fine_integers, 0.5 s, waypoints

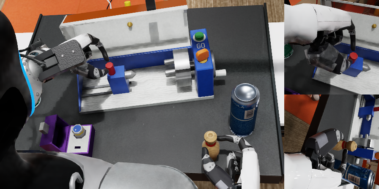R 220 -189 75, 69 72 -10, 72 -69 1, 27, tips 11 83 183, 0 126 182, -11 83 117, -28 85 117, -46 87 119. L 395 43 104, 14 -56 -82, -99 -11 -9, 25, tips 6 -82 183, -4 -125 180, -16 -83 118, -33 -83 117, -51 -87 118. Camera -117 -199 740, 55 19 -81, 11 -98 -16
22022,-18880,7458,-18469,-7908,-16753,2726,1061,8307,18286,-28,12559,18249,-1072,8254,11656,-2805,8464,11688,-4598,8718,11907,39540,4262,10381,19980,-18322,7181,2486,608,-8232,18315,-411,-12476,17992,-1560,-8335,11774,-3303,-8331,11687,-5080,-8712,11790

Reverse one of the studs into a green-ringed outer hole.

22690,-18102,14294,-21379,-13890,-14192,3420,1060,8357,18272,-27,12494,18233,-1071,8256,11650,-2805,8464,11688,-4597,8718,11907,33575,9269,20663,14486,-16826,12737,3117,609,-8288,18296,-411,-12407,17971,-1560,-8335,11774,-3301,-8333,11677,-5079,-8712,11788
